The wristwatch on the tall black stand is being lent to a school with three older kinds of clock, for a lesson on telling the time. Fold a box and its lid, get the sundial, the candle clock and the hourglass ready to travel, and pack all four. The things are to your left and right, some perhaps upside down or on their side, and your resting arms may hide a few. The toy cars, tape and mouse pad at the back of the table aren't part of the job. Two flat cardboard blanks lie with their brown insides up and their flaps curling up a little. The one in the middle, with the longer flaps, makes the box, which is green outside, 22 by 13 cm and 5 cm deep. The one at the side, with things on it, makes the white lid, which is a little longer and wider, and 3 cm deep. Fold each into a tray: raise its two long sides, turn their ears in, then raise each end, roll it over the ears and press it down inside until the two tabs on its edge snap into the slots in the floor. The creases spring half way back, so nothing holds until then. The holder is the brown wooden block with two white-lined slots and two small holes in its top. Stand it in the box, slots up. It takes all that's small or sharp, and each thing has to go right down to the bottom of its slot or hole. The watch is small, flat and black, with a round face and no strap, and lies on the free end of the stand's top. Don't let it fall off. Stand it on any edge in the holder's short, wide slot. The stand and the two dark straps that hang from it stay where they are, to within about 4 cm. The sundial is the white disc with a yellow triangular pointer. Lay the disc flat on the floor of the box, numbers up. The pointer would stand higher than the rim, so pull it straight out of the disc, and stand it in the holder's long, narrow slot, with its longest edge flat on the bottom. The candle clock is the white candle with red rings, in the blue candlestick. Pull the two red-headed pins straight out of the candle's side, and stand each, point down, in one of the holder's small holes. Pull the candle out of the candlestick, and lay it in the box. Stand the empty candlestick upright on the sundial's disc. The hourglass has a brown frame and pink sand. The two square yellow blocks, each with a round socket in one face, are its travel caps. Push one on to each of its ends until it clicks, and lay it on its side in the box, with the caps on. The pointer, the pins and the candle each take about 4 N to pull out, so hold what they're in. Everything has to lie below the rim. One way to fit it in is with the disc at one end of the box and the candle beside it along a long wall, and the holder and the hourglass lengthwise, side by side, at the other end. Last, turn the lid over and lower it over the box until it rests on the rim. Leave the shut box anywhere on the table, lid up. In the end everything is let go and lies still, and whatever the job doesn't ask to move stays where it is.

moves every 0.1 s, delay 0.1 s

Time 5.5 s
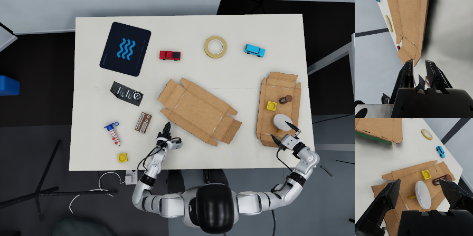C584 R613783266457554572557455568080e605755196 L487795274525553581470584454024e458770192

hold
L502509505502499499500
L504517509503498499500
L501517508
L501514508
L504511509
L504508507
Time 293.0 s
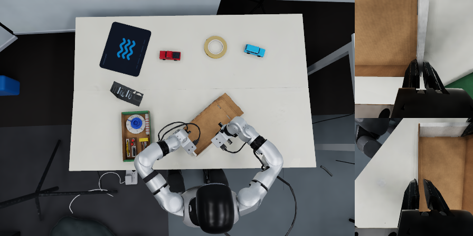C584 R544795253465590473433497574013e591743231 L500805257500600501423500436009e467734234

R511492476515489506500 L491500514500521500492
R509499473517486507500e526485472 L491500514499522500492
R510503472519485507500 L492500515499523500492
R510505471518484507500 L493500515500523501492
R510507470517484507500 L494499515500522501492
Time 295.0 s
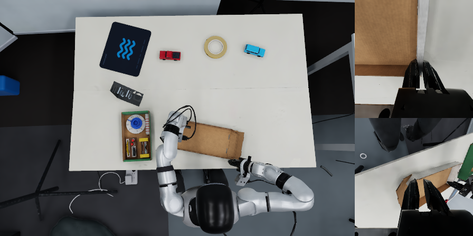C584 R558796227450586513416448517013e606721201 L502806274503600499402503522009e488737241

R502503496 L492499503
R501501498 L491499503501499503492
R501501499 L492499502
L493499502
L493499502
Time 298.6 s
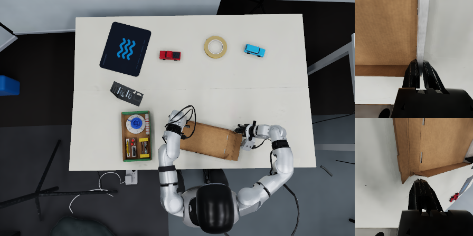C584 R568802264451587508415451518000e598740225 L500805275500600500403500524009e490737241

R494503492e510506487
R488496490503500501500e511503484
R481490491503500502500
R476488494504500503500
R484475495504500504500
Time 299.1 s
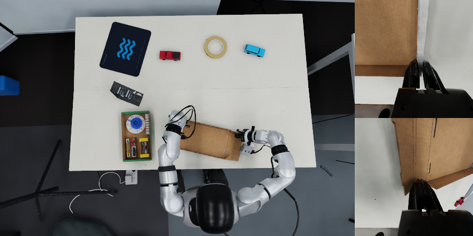C584 R567806257454588507414453520000e601741220 L500805275500600500403500524009e490737241

R497462494503500504500
R509467486503500505500
R513479477503499507500
R512488477503499508500
R515495480504498508500
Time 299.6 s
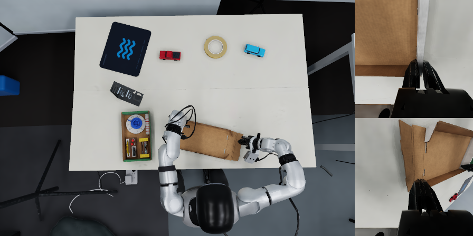C584 R571798249450586510416450521000e606734211 L500805275500600500403500524009e490737241

R518501481505498510500
R519503485505498508500
R512513497506499509500
R506525506506499510500
R494526510504500507500
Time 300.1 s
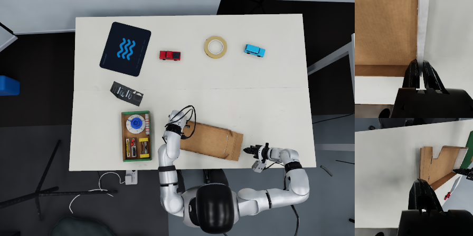C584 R576801241438577512425437517000e608732206 L500805275500600500403500524009e490737241

R484518511503500503500
R476505512
R471499513
R474493511501501499500
R476489509500501498500
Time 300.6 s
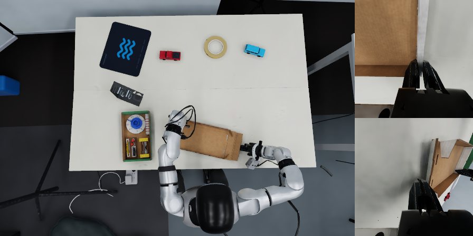C584 R570808244436576513426435515000e607739208 L500805275500600500403500524009e490737241

R480484507499501496500
R482480509500501495500
R483479508500501495500
R482479508500501496500
R484478508500501496500
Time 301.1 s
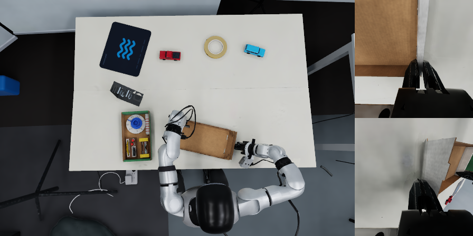C584 R564803245444582511419443518000e607737209 L500805275500600500403500524009e490737241

R484476508500500496500
R488481507
R491487506
R494492505502501503500
R494492506502501503500
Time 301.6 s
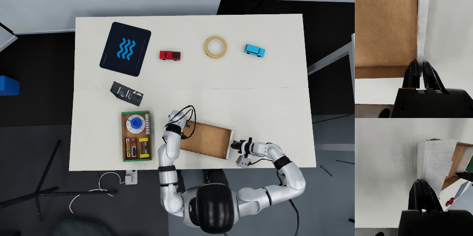C584 R561799246450586509416450519000e606735210 L500805275500600500403500524009e490737241

R494492506502500503500
R494492506502500503500
R495494505502500502500
R496496503
R497498502
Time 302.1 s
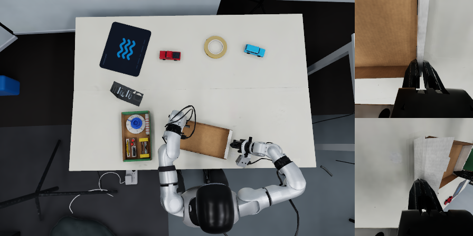C584 R560797247449585510417448518000e606735210 L500805275500600500403500524009e490737241

hold
hold
hold
R503504499499500497534
R506507498499500494534
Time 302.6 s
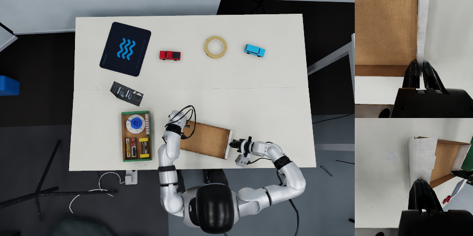C584 R560797247448585511417447518005e606735211 L500805275500600500403500524009e490737241

R502508499498500493524
R497508500498500493506
R495507500498500493500
R498505499499501495500
R499505499497501490500
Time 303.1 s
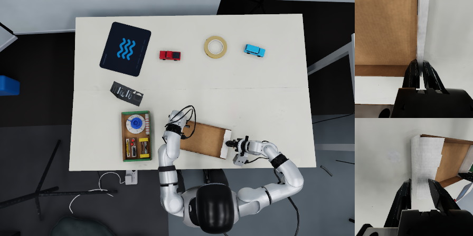C584 R559799248456589509413455518034e605737213 L500805275500600500403500524009e490737241

R499506499496501484500
R500506499495500480500
R502505497494501480500
R504505497494501479500
R504504496494501479500
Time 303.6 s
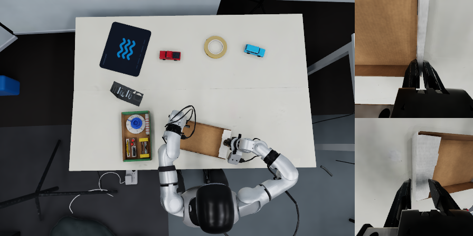C584 R558800248478597504405477520034e602740219 L500805275500600500403500524009e490737241

R504504497496501486500
R504503497498501493500
R505502498499500497500
R504501498
R503501498
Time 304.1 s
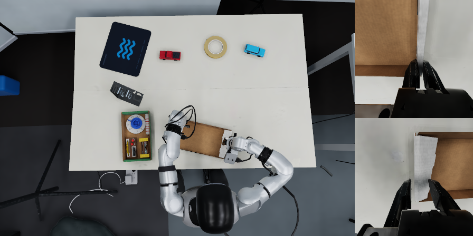C584 R558801248491600500403491522034e599742223 L500805275500600500403500524009e490737241

R503501498
R503501498
R502501499
hold
hold
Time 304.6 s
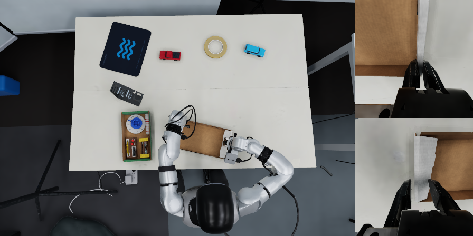C584 R559801248492600500403492522034e599743223 L500805275500600500403500524009e490737241

R500504500500500496486
R500507500499500494486
R499508501499500493492
R501510500499501496500
R502510500499501497500
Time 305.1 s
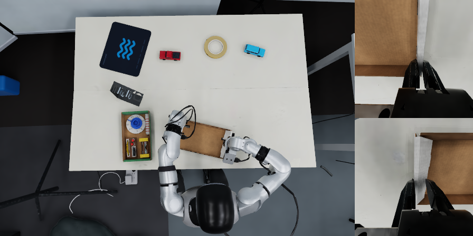C584 R558803247497600498402498521022e597744225 L500805275500600500403500524009e490737241

R503510501
R502507501e499497502
R502503501e500496502
hold
hold
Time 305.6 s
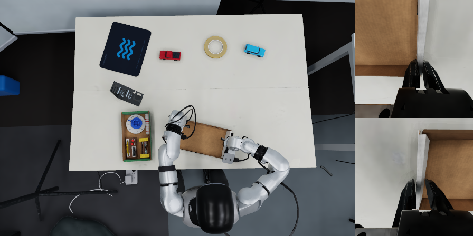C584 R559806247499600498402500520021e596744226 L500805275501600500403501524009e490737241

hold
R501500501501501500479
R501500501501501500479
R501500501500501500491
R499500501500500500492
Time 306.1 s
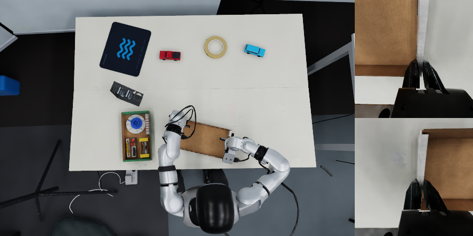C584 R559806247499600498402500522009e597744226 L501805275501600500403501524009e490737241

R499500501500500500492
R499500501500500500492
L499500500500500500540
L499500500500500500540
L500500500500500500539
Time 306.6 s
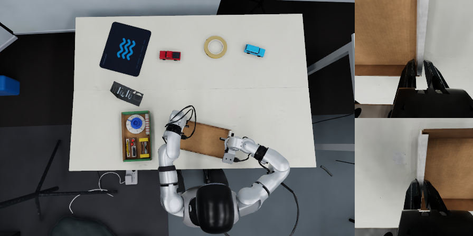C584 R559806247500600498402500521009e596744226 L501805275501600500403501524028e490737241

L500500500500500500519
L500500500500500500506
hold
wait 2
L500485500
L500470500
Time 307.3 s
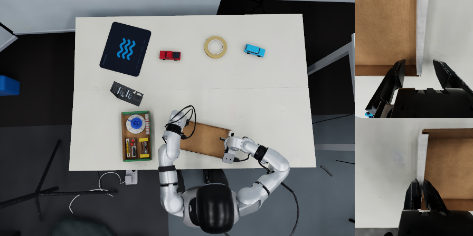C584 R559806247500600498402500521009e596744226 L500805275500600500403500524057e489736241

L503469498
L506472487497497493500
L504472478496494488500
L508478481497496488500
L515487478497496485500
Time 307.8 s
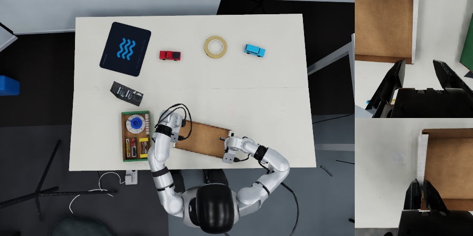C584 R559806247500600498402500521009e596744226 L497792272505600499402505517057e479728239

L513491475497493482500
Re500494502 L511489471497490478500
Re500494502 L515490471497491477500
R501500498 L516489473497491477500
R501501496 L516488476497490476500
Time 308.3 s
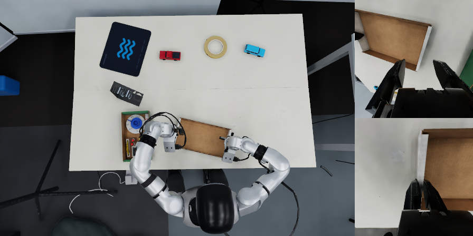C584 R559806248500600499402500522009e596743227 L497788261530595497405530502057e463725230

R498487500499500503492 L516488478497490476500
R495473504498501505492 L515487480497490477500
R487472513497504512492 L514487481498490477500
R480479519495507518492 L514486482498490477500
R479485522494509521492 L513486484498490477500
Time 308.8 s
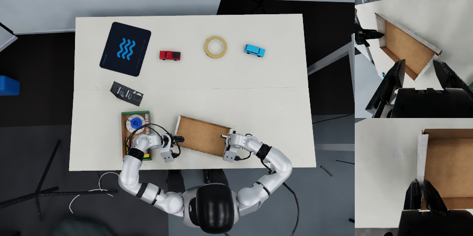C584 R557799250492600495403494525009e597740227 L500785251558582501420557483057e453726218

R477485523495509523492 L513486485498490477500
R478485522495509522492 L512487487497490477500
R478484522495509522492 L511487488498490477500
R478483520495509523492 L510488489498489478500
R479482520496509523492 L509488489498489478500
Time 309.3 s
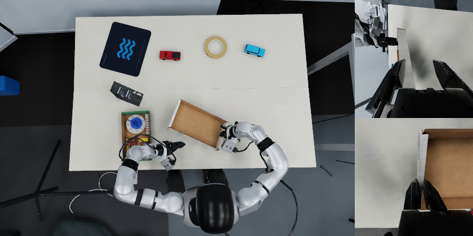C584 R549795258462592489414469540009e594742229 L503780245580559510446578468057e448727209

R479482518496510523492 L510489491497489478500
R480482517495510523492 L509489492497489478500
R480481517495510523492 L509489494497488479500
R481481517495510523492 L509489495497488479500
R482481515496510523492 L509490496497488478500
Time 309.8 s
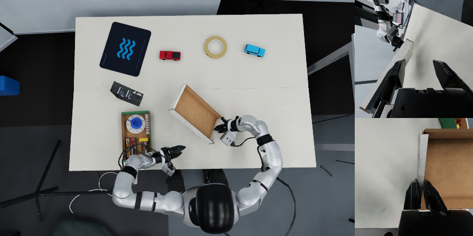C584 R540790264434574489434449555009e590746231 L506776242591534524479588457057e447729205

R483480514496510523492 L508491497497488478500
R483479513496509523492 L509491498497489478500
R483479512496510523492 L509491499496489479500
R484479510496510523492 L509491500496488479500e499518500
R484479510496510523492 L508491502496487478500e499520500
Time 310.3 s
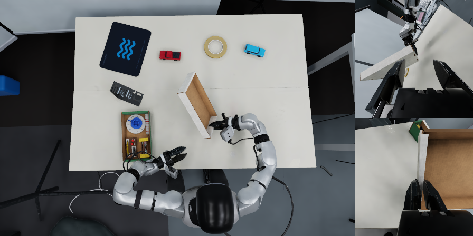C584 R533785268413549495461437568009e587752231 L509774241592507539513587452057e447733206

R484478509496509523492 L509488506498487477500
R485479508496510523492 L509486508499488478500
R486478506496510523492 L508490507497487478500
R486478504496509523492 L507491507496487478500
R486477503496509523492 L508491509496487478500
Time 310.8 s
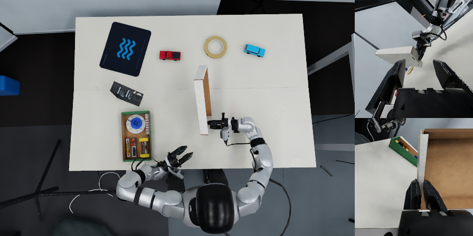C584 R527779270402519507493436577009e586759228 L513770243582481555548575454057e448743208

R487478502496509523492 L507492510496487479500
R487478500496509523492 L507492511495487479500
R487478498496509523492 L507493512495487479500
R489479496497508522492 L506494513496487479500
R490480495498507519492 L505496514496488482500e515530496
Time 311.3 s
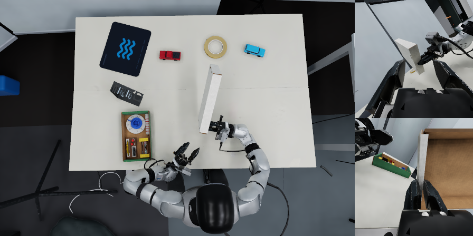C584 R523773270403488521524446581009e585765223 L517767248562463569576552461057e453754211

R492484495499505515492 L503497511497490486500e511524493
R494488496500502508492 L502496510498492489500
R495492497501500504492 L503495509499495491500
R496494498e498503498 L502497508498495491500
R497496499 L502497507498495491500
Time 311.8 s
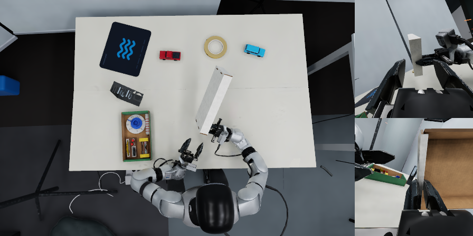C584 R521769269408474529538453580009e584768220 L519767253546456577587537469057e458764211

R497496498 L502497506498495491500e509515492
R497496498 L501498506498495492500e508514489
R497497498 L500497503499497494500
R498498499 L500495501500499496500
R499498499 L499497499
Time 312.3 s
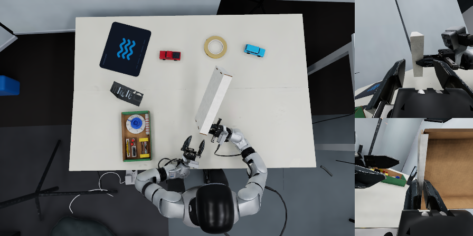C584 R520768269408474528538453580009e583769220 L520766256538453580592529474057e461768210

L500498498
L500498498
L500498498
L500498498
L500498498
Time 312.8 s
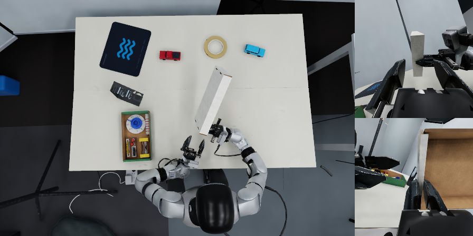C584 R520768268408473527537452580009e583769220 L520766256537453580592528474057e461768209

hold
hold
hold
hold
L504494508499499499500
L507488517498499497500
